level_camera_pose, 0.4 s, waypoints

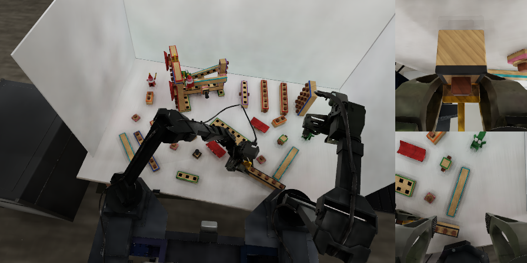R 414 710 389, 7 98 19, 94 0 -35, 66. L 227 951 361, 58 70 -42, 55 4 83, 31. Camera 996, 1 87 50, 100 -1 0
R603677347507598519594500465066 L557738340558570458555504583031

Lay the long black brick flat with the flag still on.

R604680347506598519593501464067 L557737340558570458556503583000
